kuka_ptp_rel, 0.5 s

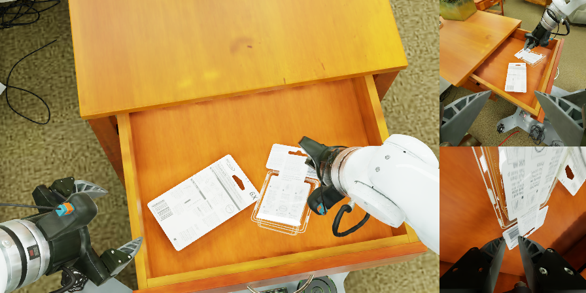R joints -89 -58 51 -83 -76 -4 43, 380 -188 -74, 39 9 -92, 67 65 35, 19. L joints 116 -58 -95 -112 11 22 -63, 308 153 103, 29 -59 -75, -90 -44 0, 79. Camera 93 52 948, 32 -7 -94, -21 -98 0

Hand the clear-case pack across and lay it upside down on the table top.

R: PTP_REL {A1 -0.99, A2 2.17, A3 1.24, A4 -5.80, A5 1.39, A6 0.10, A7 3.83}
R: GRIP(0.0)
L: PTP_REL {A1 0.76, A2 -1.04, A3 -0.20, A4 0.13, A5 -0.77, A6 -2.53, A7 0.64}
L: GRIP(73.3)
